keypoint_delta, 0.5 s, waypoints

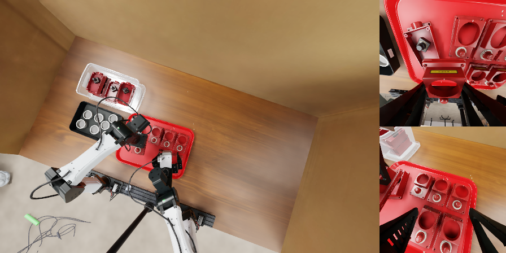R -112 821 -57, -2 69 72, 100 -1 3, 92. L -266 821 13, -5 99 -12, 98 3 -22, 56. Camera 944, 0 99 11, 100 0 0

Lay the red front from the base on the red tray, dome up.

R514493499495491509504492508 L526532441491498494515503501
